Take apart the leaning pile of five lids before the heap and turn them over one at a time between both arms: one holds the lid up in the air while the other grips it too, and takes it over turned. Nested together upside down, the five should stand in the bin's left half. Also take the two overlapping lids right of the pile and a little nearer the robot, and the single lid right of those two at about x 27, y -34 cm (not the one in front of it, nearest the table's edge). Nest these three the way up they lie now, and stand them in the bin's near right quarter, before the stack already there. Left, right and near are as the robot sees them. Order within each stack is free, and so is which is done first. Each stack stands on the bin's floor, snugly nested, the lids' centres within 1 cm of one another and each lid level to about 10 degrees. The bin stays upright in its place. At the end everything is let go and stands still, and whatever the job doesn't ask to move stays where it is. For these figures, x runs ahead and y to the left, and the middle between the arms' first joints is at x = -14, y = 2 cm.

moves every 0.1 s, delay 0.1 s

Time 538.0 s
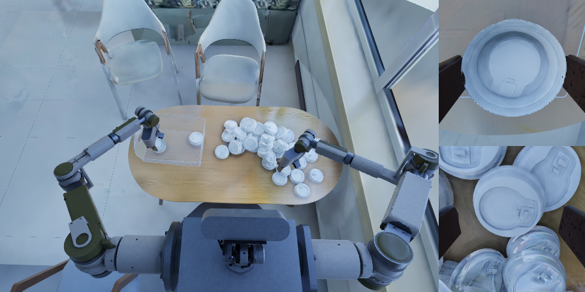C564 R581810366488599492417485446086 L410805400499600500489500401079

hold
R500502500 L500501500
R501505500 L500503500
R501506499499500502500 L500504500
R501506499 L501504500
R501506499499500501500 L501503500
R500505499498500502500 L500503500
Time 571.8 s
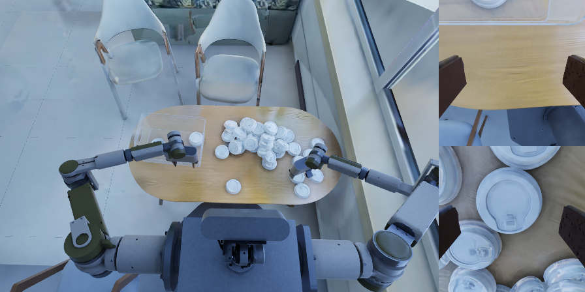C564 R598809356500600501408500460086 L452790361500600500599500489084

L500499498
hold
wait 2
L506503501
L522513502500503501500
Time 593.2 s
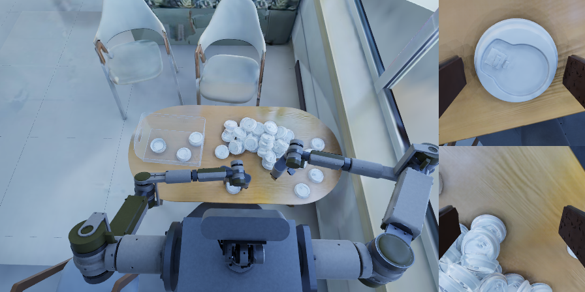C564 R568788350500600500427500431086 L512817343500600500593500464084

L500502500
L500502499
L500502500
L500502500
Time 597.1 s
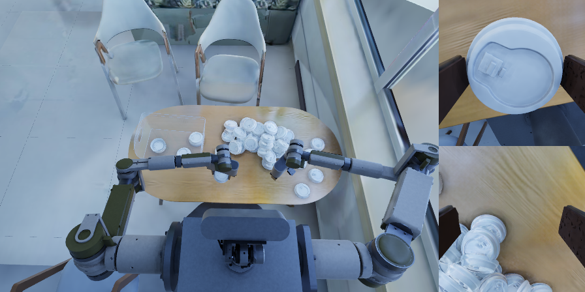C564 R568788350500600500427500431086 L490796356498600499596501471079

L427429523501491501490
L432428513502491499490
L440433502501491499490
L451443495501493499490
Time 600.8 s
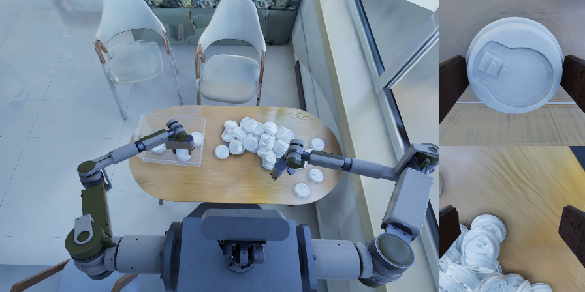C564 R568788350500600500427500431086 L445813388500600500600500490078

L500502499
L500502500
L500503500
L500503500
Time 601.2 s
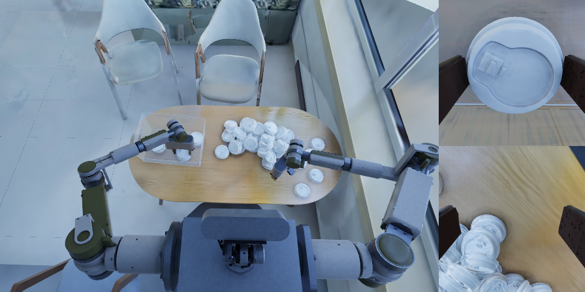C564 R568788350500600500427500431086 L445814388500600500600500490078

L500502500
L500502500
hold
hold
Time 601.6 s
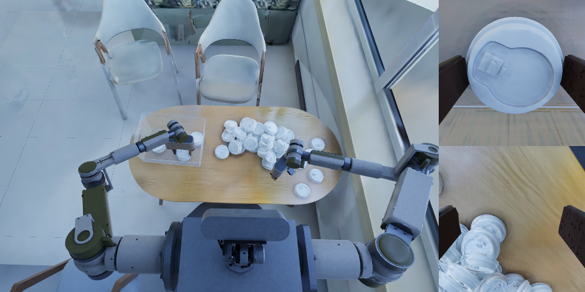C564 R568788350500600500427500431086 L445815388500600500600500490078

hold
hold
L500500500500501501514
L500500500500501501506
hold
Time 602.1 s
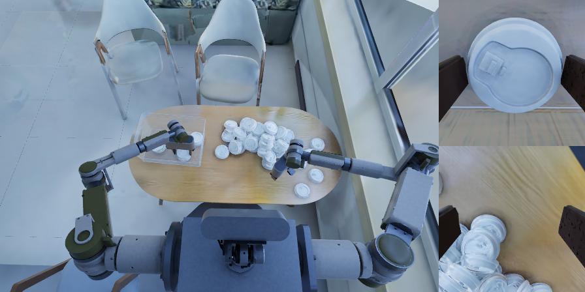C564 R568788350500600500427500431086 L445815389500600500599500489083

hold
hold
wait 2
L500494500
L500488500
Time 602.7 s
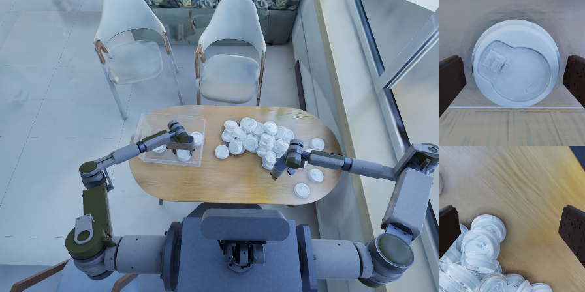C564 R568788350500600500427500431086 L445815388500600500599500489084

L500486500
L500486500
L500488501
L499489501
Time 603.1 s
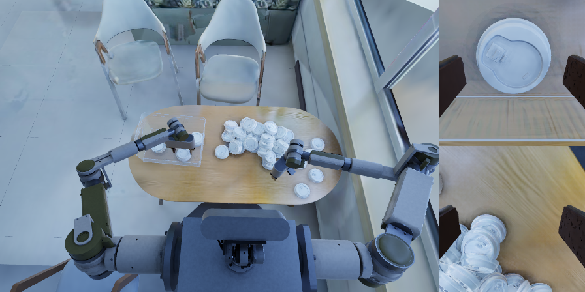C564 R568788350500600500427500431086 L445809388500600500599500488084

L500490500
L500493501
L500495501
L500496500
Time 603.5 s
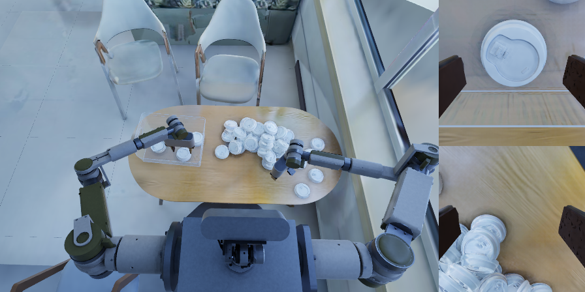C564 R568788350500600500427500431086 L445806388500600500599500488084

L500498500
hold
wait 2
L499478498
L494430490500499499500
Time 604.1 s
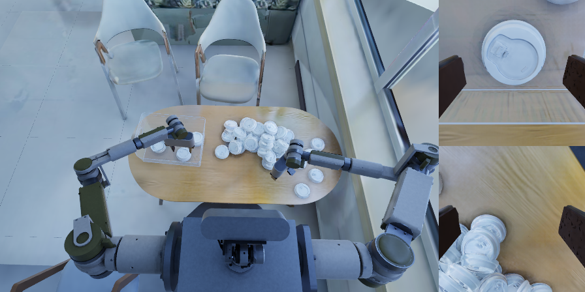C564 R568788350500600500427500431086 L445803388500600500599500489084

L489400480
L487419480502501501500
L493466492
L498494500
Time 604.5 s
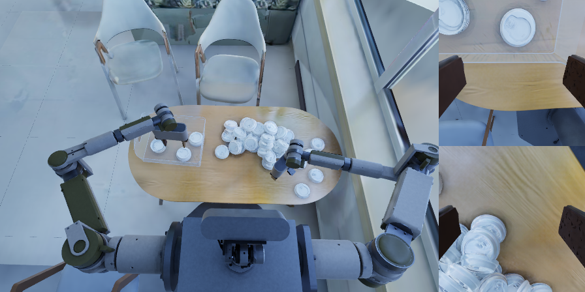C564 R568788350500600500427500431086 L441772381500600500599500489084

hold
hold
hold
hold
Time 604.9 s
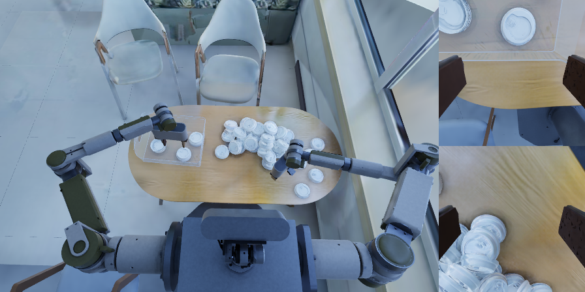C564 R568788350500600500427500431086 L441771380500600500599500488084

hold
hold
hold
hold
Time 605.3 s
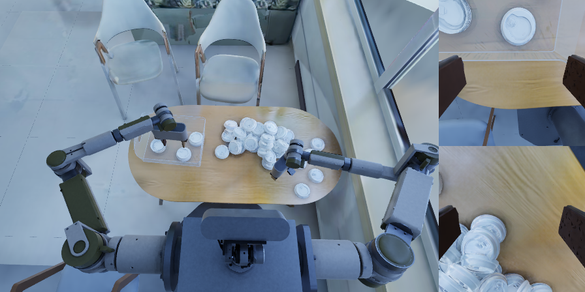C564 R568788350500600500427500431086 L441771380500600500599500488084

hold
hold
hold
hold
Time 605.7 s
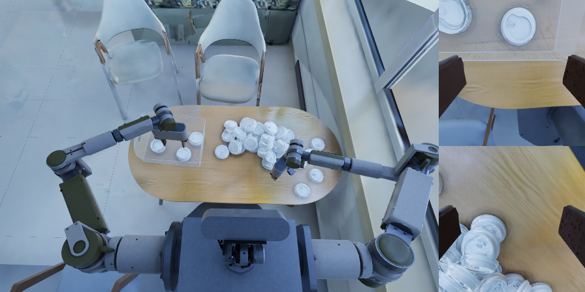C564 R568788350500600500427500431086 L441771380500600500599500489084

done
